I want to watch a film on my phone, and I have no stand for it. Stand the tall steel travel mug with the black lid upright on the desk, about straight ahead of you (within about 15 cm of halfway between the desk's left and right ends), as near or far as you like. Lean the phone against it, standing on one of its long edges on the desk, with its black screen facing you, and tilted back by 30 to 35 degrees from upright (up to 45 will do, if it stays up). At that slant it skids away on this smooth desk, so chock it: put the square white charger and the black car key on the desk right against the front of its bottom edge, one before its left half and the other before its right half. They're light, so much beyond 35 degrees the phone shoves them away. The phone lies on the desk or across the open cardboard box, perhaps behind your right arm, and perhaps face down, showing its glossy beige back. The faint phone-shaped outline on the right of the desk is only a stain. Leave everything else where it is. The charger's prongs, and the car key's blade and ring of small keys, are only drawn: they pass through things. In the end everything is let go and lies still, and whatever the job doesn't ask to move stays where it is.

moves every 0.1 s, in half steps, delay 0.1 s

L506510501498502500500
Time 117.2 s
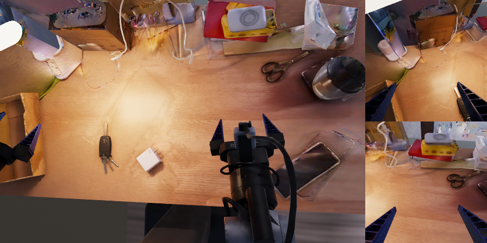C579 R505683265489555583599499514104e515643142 L371656261522558579596499473104e351629144

L514518502494506501500
L529536504488512500500
L541550507484516500500
L531538504488512500500
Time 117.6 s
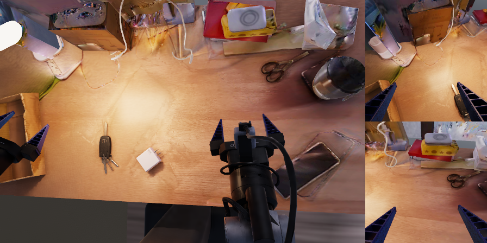C579 R505683265489555583599499514104e515643142 L377663262528564572594497466104e349630149

L533536504488512502493
L542548500484516502493
L547550502484516500495
L546548496484516502495
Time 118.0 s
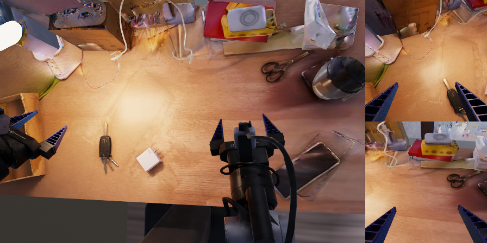C579 R505683265489555583599499514104e515643142 L384672262534571562590493457097e347631157

L551548491485520506495
L549544491485518506500
L551540487485518508495
L556538482485518508500
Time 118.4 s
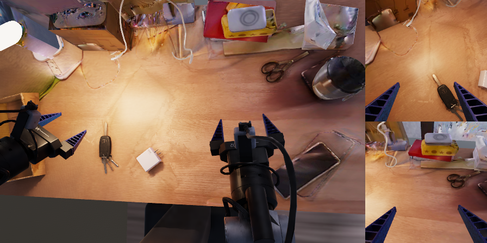C579 R505683265489555583599499514104e515643142 L395682260538579548584492447091e347634167

L554534481487516508500
L555530477487516510495
L559528470487518512500
L559524470489516511500
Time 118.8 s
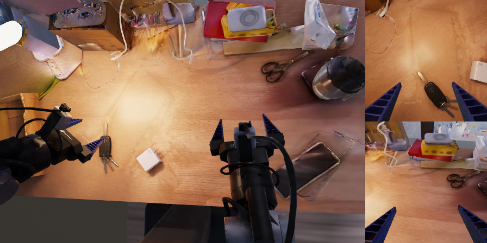C579 R505683265489555583599499514104e515643142 L404688255537585537579493439086e349636175

L558520468490516513500
L562516464490516513500
L562512464490514513500
L559510460490514515493
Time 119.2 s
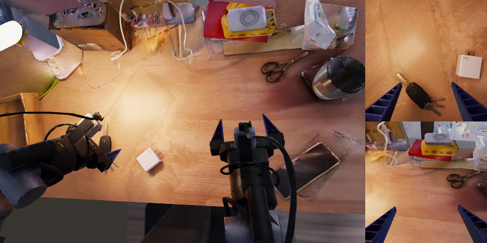C579 R505683265489555583599499514104e515643142 L415693248531592526573495432085e355640183

L559508458490514515493
L553506461492512513500e531504552
L533502477495508509500e508492541
L522502481497506508500
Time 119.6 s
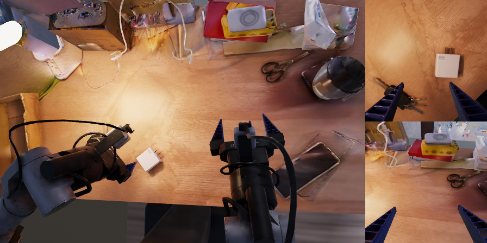C579 R505683265489555583599499514104e515643142 L426694240523596517567497426079e362642192

L523502479495506509500
L527502478495506507500e515492538
L520502485499504506500e506486542
L515502488499506506500
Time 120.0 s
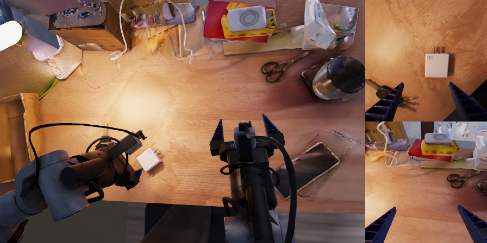C579 R505683265489555583599499514104e515643142 L431695235518597514565499424079e365641199

L513500488499504504500
L509500495e498484529
L507500495498500502500e493478535
L504500497499502504500
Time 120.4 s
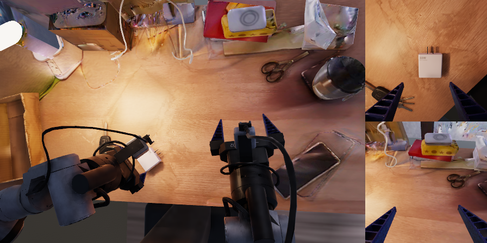C579 R505683265489555583599499514104e515643142 L433695233516598512564499423079e366640204

L507500495
L509500493500502502500e500482528
L509500493499502504500e499476536
L504500497
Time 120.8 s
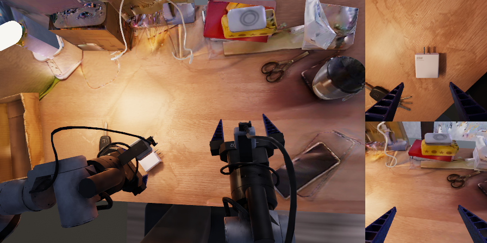C579 R505683265489555583599499514104e515643142 L435695232514598511563500422079e366637209

hold
Le497494506
Le497494506
hold
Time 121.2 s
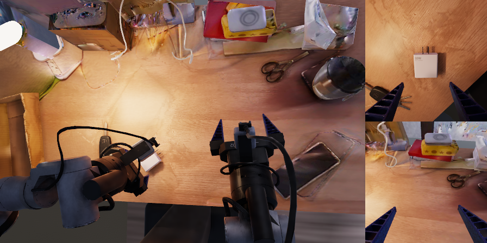C579 R505683265489555583599499514104e515643142 L435695232513599511563500422079e366635211

hold
hold
R502498502 L502512502
R504496501 L504522503
R511492505498498500500e550494512 L507544505
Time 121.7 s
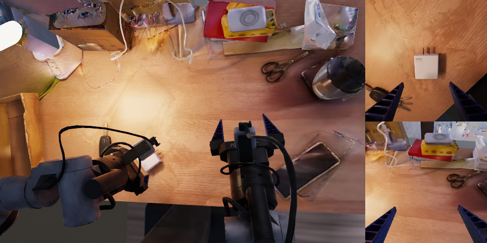C579 R505683265489555583599499514104e517643142 L435697232513599511563500422079e367635211

R515488508498496498500e565492518 L509564505e502500502
R509490507 L504544499e499494508
R511488507500496500500 L501532504
R521482509498496500500 L507538507
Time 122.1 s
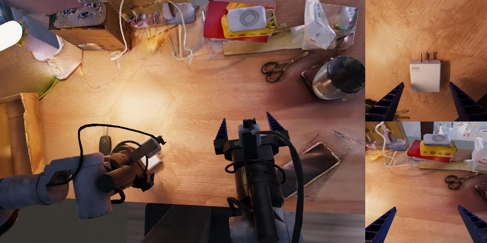C579 R507681266487556582599499516104e527642146 L437707233513598511563500422079e367636211

R534474516496494499500 L503532504
R537470519496492499500e571482535 L500518500
R545468520497492496500 L502508500500500500460
R545470520496492497500 L502504498500500500460
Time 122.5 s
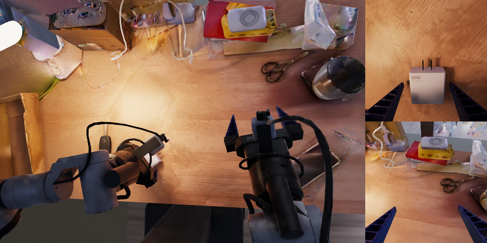C579 R513676268483559579598500521104e536639150 L437711234513599511563500422072e368636211

R547472520493494495500 L502500498500500500471
R547470520495494495500 L502500498500500500484
R547472518496494497500 L500500498500502500484
R551476517494494497500 L500500498500500498484
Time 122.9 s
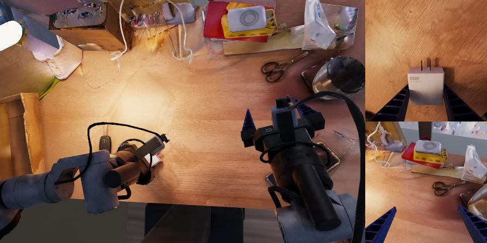C579 R523670272480563575596499527104e550632158 L437711234513599511563501422052e368637211

R553476517491494495500 L502492498
R552478515491496495500 L500482498
R552478515491496495500 L496462501502506498490
R554482515491496495500 L490448503503510496490
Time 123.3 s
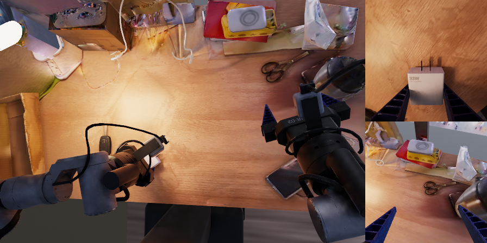C579 R531666275478568570595499531104e558626164 L437709233514599510562500422052e367636210

R556482515491498495500 L480470501509518489490
R556486511490500497500 L469496496510526483490
R556488511490500497500 L462510487506530487490
R556490511489500495500 L466508484507532491490
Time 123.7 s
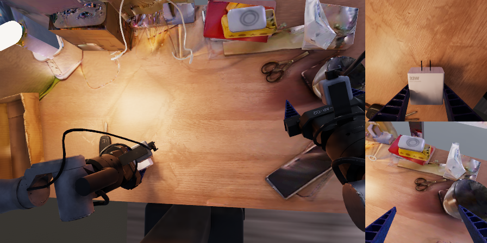C579 R543663277479574564594499533104e564618170 L431705232525596513547500412052e355630207

R555492507487502496500 L472504484506534497490
R557496507485504496500 L472502484504534501490
R555500505485504496500 L480496487501534506490
R551504501485504496500 L480494488499532510490
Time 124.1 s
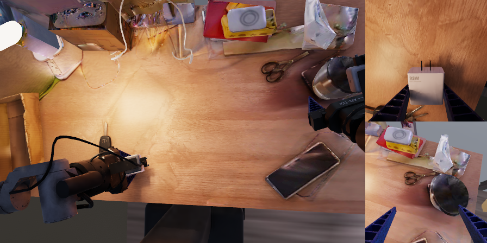C579 R553662278481580558595499532104e567613176 L426706229528596509526502403052e348625205

R530504500492504497500 L492494497501518506490
R524504499494504499500 L493494495499516508490
R528506498492502499500 L493492491496524513490
R522504499494502499500 L497492496497518508490
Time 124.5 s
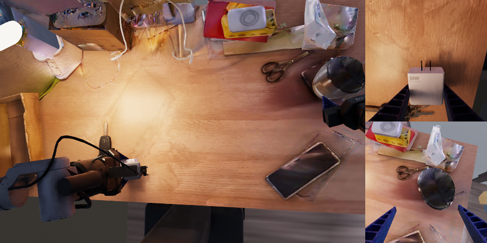C579 R560663278484584552595499530104e568610179 L424705227522598503509501400052e349623209

R512502500496502499500 L498506502501508504490
R508502499 L498516500501504504490
R510500499496502501500 L500516500498504502490
R508502499 L500514500
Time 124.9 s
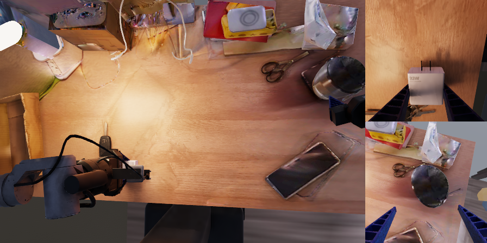C579 R563664278485585550596500529104e568609181 L423706226518598501502500400052e351623211

R506500501 L500510502500502502490
R504502499 L500510502
L500506502
R504500499498500498500 L498506502
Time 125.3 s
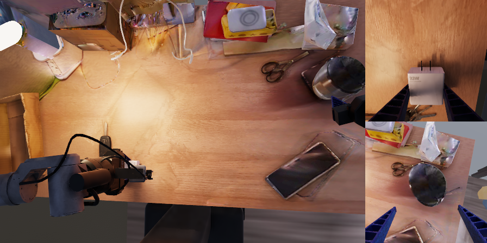C579 R564664278485586549596500528104e568608182 L423709226517599500501500400052e352624212

R506500499 L500508502
R506500499 L500508500
R504502499 L502504500
hold
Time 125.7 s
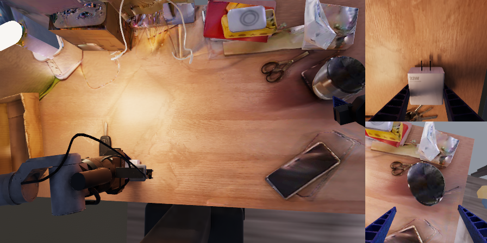C579 R565664278486586549596500528104e568608182 L423710226517599500501500400052e352624211

hold
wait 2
R499514508 L500504500
R496526517 L500506500
R492546527 L500504500500502500517
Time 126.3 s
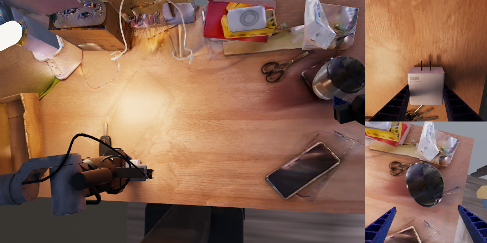C579 R565666279486586548596500528104e568609184 L423711226517598500501500400052e353624211

R491558536 L500502500500502500517
R490552530 L500500500500500500513
R490550530
R491558536
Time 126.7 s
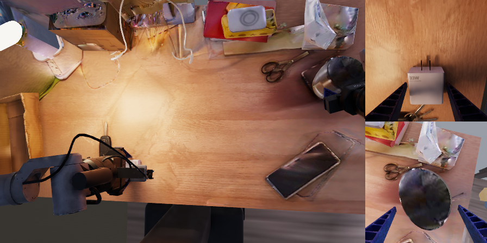C579 R564677286486586549596499528104e564614190 L423711226517598500500500400067e353625211

R491540521
R495518509 L498492500
R499510508 L496484501
R497508504498500500460 L494464501
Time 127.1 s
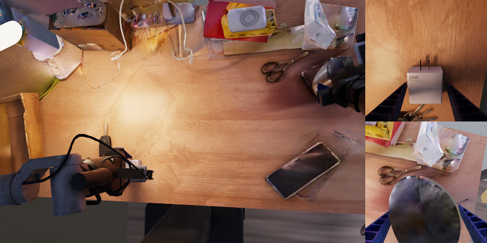C579 R563683289486586548596500528104e562617194 L423710226517598500500500400067e352623211

R498504502498500500460 L492448503
R500500502500500500473 L485452510501490496500
R500502498500500500486 L478462515503478492500
R500502498500500500486 L476484513501472490500
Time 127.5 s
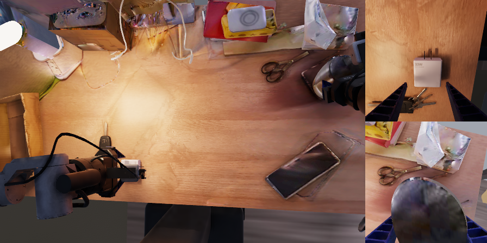C579 R562683290486587548596500528078e561617195 L420701227519598502506501400067e348620211

R500502498500500500486 L479498511501472490500
R500490500 L477504511499472492500
R500480500 L479504511499472492500
R477464495500496500490 L480504513499472492500e479498464
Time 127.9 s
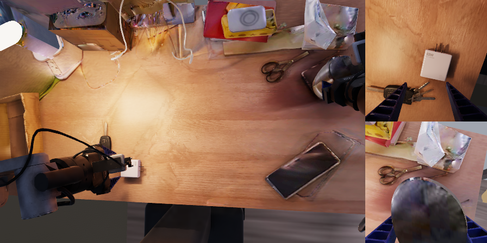C579 R562683289486587547596500528078e562617194 L416700230525597506526500403067e342616205

R453450492502492500490 L478504513499472492500
R461464495504492499490 L485502508499482496500
R457484494504490499490 L489500506498486498500
R442494488502490500490 L491500507497482496500
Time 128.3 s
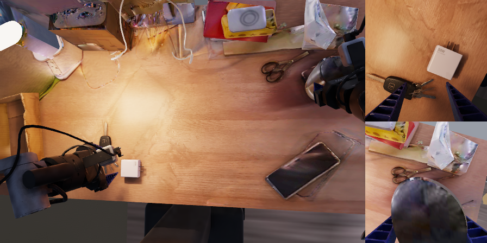C579 R554677287484587547594500533078e563616192 L413701232528595510542497409067e338615199

R427494485502486502490 L487502508497480496500
R452496490500490500490 L489502506498488498500
R452496490500492500490 L489500506498488498500
R438496488502490500490 L489500508496484499500
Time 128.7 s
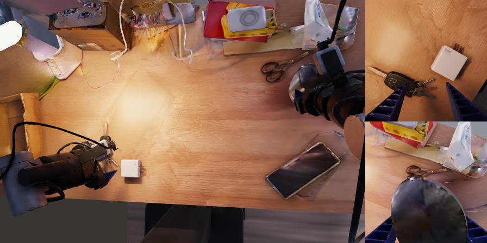C579 R544677284481587545592500539078e562617190 L411701233529595511551495414067e337615198

R423496484502486502490 L487500508496482499500
R452498488500490500490 L491500507498488498500
R452496490502490500490 L491500505496488501500
R438494488502490500490 L491500505496482501500
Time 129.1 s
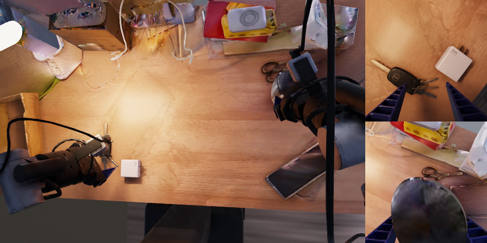C579 R532677281478587544589500546078e561619190 L409701234529595512561492421067e337614197

R423496482502486502490 L491498507496480499500
R450496490502490500490 L493500505498488498500
R450494490502492500490 L493500507496488501500
R438494486502490500490 L491498505494484501500
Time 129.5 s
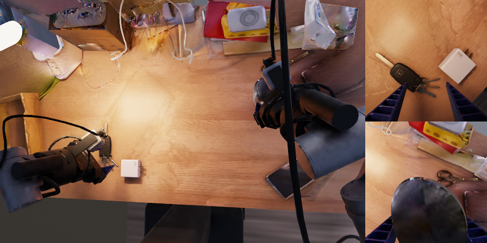C579 R521677278475587542586499551078e560621191 L407701235528595512569489429067e336614196

R421494482500486502490 L491496509496482501500
R450494490500490502490 L493498507498488500500
R451494492502490502490 L493498505496488501500
R438496488502488500490 L493498505494484501500
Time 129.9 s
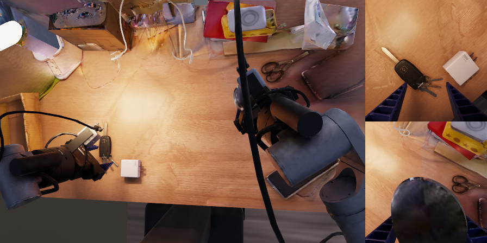C579 R509677274472587540582500558078e557624193 L406700237526596512576487437067e337615197

R421494482502486502490 L493498509494482503500
R450494490502492502490 L495498507496488503500
R450496490502492500490 L497496506498488500500
R440496488502488500490 L493496507496484503500
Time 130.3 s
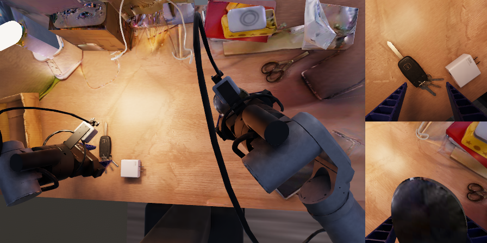C579 R498677271469587538578500563078e554626195 L405700238524596512582487444067e337615197

R421494482500484502490 L493496507494484503500
R452494490502492500490 L497496506496490503500
R448494491502492502490 L497496506496488503500e508512501
R438496486502488502490 L497494506494484503500e510514503
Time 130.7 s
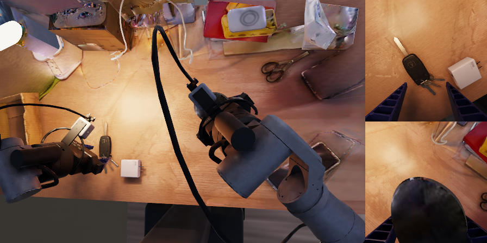C579 R487678268467587536573500568078e550629199 L404700239521597511587487453067e338616198

R423494480500486502490 L495496507495482505500
R450494488500492500490 L497498504496488503500
R448494491502490502490 L497496508496490503500
R440496488502490500490 L495494509495484505500
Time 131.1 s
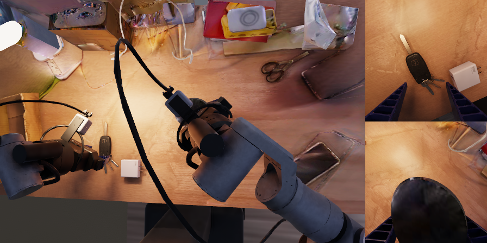C579 R475678265464587533568500573078e544632203 L403699239517598509592487463067e340618199

R425494480500486502490 L497492508495482507500
R450494488502490502490 L499494506497490504500
R452496490502492500490 L499496506498490502500
R438496486502490500490 L495496505497484504500
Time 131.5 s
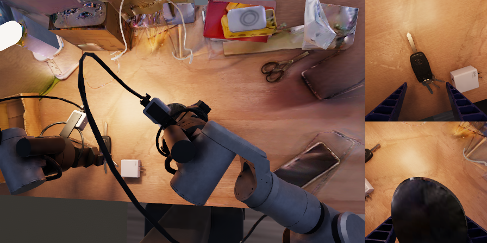C579 R463678262462587531562500578078e537634208 L402698240513599507596490474067e342619202

R423494482500486502490 L497494506495484507500
R454496490500492502490 L499494508497490504500
R452496490502492502490 L499494506497490504500
R442498488502490500490e469494528 L497494504495486507500
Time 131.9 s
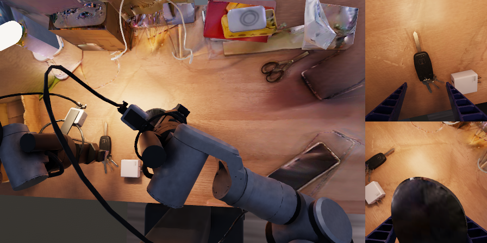C579 R452677259459587528557500582078e530635211 L402697241508600505598493483067e344620204

R435496482500488502490e468490532 L499494506495488507500
R452496490500492500490 L499494506497490504500
R462504491500494500490 L499496504499490504500
R471510494 L498496502499492504500
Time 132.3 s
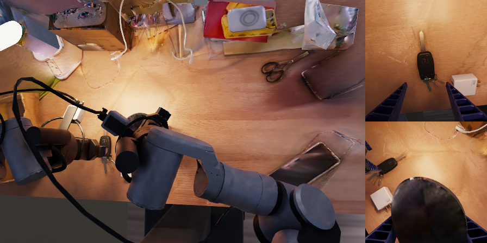C579 R441678256458587525551500586078e524635215 L401696242503600502600497493067e346621207

R477510495502496502490 L501496504498494502500
R477506497 L500498502498494502500e500484516
R484506498500496502490 L498498502e498482516
R486504498e497494508 L494498503498498502500
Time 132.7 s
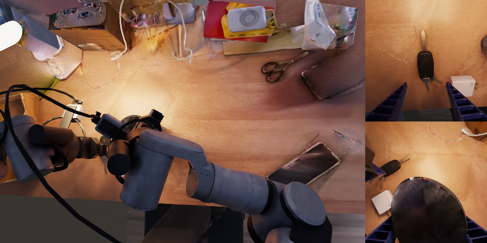C579 R437681255457587525549500587078e522635216 L401696242502600502600498497067e347620208

R488502498
R492500499
R496502503 L500498502498496502500
R496504503 Le500486516
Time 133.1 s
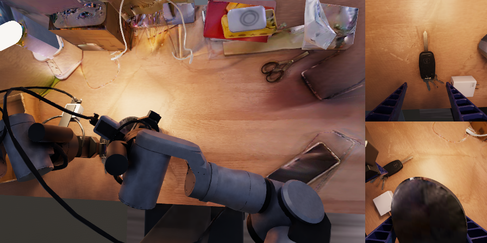C579 R436682254457587524549500587078e521635216 L401696242501600501600499498067e347619209

R496506501 L500498502498496502500e498482516
R498504500 L494498503
L500500500
R496498503
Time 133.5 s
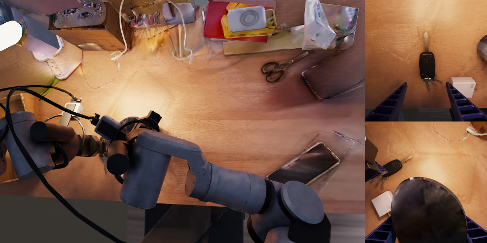C579 R436683254457587524549500587078e521635216 L401695243500600500600500499067e347618211

R498498502
R498496500
R498496500
hold
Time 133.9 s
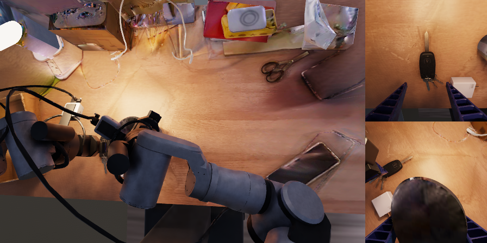C579 R436683254456587524549500587078e521635216 L401696243500600500600500500067e347617211

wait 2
R500502502 L500510500
R500506502 L500522500
R500506500500500498527 L502546502
R502506498500500498527 L502566500
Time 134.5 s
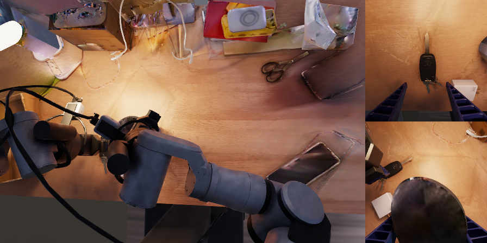C579 R435683255456586525549500587081e521636216 L401699243500600500600500500067e348618211

R502504498500500498519 L501546496
R502504498 L499536496
R502504498 L502540502500498500500
R507494493 L499534496
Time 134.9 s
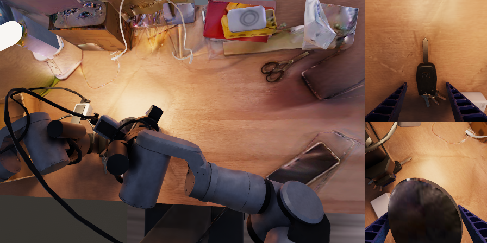C579 R435683255456586525549500587103e522635216 L401709244500600500600500501067e350623210

R513482490 L499518496
R521458489 L500508498500500500460
R530442486 L500504498500502500460
R523452491 L500502500500502500462
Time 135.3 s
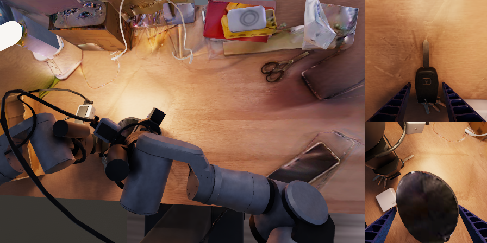C579 R439677252457587524549500587103e523634217 L401712243499600500600501501045e351624210

R529456490500502502500 L500502500500500500481
R541450487498504502500e540468515 L500502498500500500482
R543448488498504500500e545458520 L500502498500500500482
R550482497496514501500 L500502500500500500482
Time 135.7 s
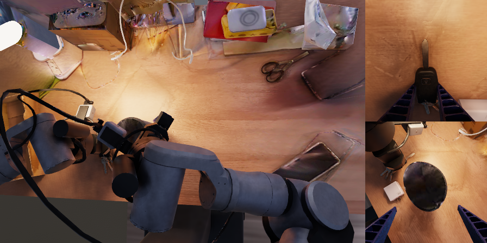C579 R446667249456587524550502586103e530630218 L401712243499600500600501501035e351624210

R559518504491524505500
R551528501490522503500
R551526501490522503500e548490469 L500492500
R557530503489526506500e554488463 L500484500
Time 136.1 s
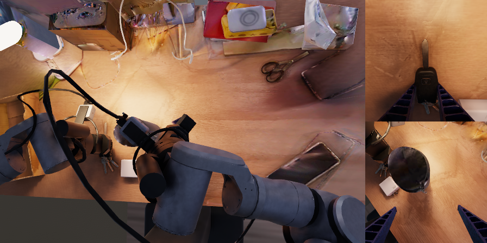C579 R456669250457587525562508578103e538629213 L401711243499600500600501501035e351624210

R553528503490522501500 L502482500
R548526500488522502500 L512466496501494496490
R559530502486526504500 L523450489501490494490
R551526501490520501500 L519460491501494494490
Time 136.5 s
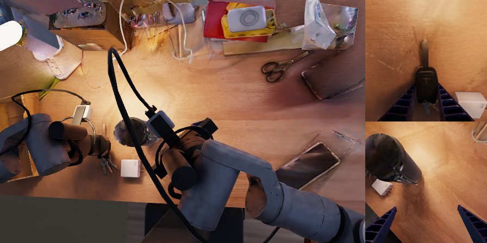C579 R468675250460588525575516564103e547627205 L403705242501600500600499505035e350623209

R550524499488522502500 L534478479499486490490
R558528498486528504500 L550484465498474486490
R550524499490522501500 L544490470498482488490
R548522498488520502500 L543492472498482488490
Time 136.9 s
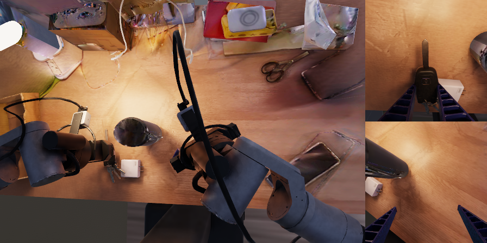C579 R477680250462589525583521551103e552627198 L410702237508600499598493517035e349623208

R560524498484528502500 L554490469498472484490
R548520498488522500500 L543492474498482488490
R546518496488520502500 L539492477497480490490e511526478
R560522494484528502500 L551492473495470491490e519534475
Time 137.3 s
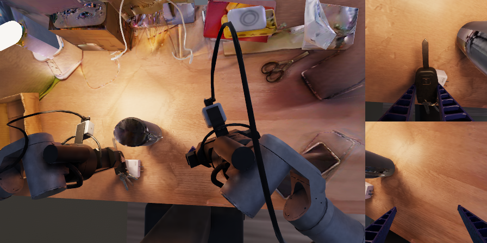C579 R487684249464591522590528534103e556625192 L419700232516599500592485535035e350628204

R548518498488520500500 L537494477497482492490
R544514496488520500500 L534494483497480492490
R559518492484528500500 L544494480495468493490
R573522490482534498500e510496470 L553494475493466493490
